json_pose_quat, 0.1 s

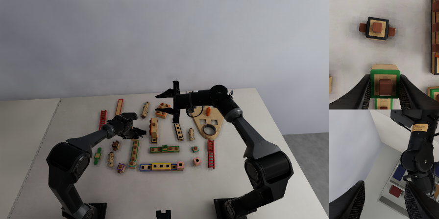R 341 -15 369, 24 91 -33, -88 6 -47, 46. L 361 139 85, 28 -5 -96, -7 -100 3, 31. Camera -96 -35 887, 62 0 -79, -3 -100 -3
{"right": {"position": [0.341, -0.015, 0.369], "rotation": [0.533, -0.650, 0.493, 0.222], "gripper": 0.046}, "left": {"position": [0.361, 0.139, 0.085], "rotation": [0.021, 0.989, -0.031, 0.145], "gripper": 0.031}}

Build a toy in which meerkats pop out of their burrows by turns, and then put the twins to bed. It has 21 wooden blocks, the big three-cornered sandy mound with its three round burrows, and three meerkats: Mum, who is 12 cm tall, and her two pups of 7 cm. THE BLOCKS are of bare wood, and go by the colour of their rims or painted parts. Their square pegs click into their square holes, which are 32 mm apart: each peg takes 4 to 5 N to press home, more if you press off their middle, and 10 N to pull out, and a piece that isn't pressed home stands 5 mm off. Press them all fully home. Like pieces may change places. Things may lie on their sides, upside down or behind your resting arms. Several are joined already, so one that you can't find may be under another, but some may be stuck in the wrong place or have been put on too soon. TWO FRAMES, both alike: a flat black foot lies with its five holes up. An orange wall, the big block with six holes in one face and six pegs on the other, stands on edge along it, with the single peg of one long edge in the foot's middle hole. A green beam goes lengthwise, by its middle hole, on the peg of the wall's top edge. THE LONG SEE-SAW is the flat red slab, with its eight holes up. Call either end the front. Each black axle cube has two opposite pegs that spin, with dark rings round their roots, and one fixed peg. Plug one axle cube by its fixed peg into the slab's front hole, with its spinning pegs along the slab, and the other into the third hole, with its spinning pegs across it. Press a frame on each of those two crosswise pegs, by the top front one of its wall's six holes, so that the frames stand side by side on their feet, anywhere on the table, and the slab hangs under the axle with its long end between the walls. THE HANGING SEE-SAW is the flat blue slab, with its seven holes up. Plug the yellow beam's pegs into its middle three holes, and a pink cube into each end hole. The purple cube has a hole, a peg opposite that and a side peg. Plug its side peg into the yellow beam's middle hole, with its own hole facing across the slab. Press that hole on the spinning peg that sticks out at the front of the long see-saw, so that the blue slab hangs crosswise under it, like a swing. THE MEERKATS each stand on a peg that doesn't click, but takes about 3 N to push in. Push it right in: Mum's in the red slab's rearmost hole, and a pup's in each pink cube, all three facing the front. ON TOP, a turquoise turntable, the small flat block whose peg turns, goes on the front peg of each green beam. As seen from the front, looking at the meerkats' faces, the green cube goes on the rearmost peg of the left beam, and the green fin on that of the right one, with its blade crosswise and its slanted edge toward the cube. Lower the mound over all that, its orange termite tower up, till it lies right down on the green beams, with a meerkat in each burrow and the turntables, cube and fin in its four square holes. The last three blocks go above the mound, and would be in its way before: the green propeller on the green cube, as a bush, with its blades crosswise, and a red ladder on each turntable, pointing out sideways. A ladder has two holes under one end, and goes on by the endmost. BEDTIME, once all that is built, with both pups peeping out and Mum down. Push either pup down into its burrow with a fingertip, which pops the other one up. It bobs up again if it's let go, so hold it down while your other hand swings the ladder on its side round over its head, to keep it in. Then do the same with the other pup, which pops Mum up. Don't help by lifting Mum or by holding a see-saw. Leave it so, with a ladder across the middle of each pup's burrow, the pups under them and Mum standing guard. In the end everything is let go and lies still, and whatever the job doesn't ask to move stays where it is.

{"right": {"position": [0.339, -0.017, 0.378], "rotation": [0.542, -0.648, 0.487, 0.219], "gripper": 0.045}, "left": {"position": [0.355, 0.141, 0.071], "rotation": [0.008, 0.990, -0.037, 0.134], "gripper": 0.000}}
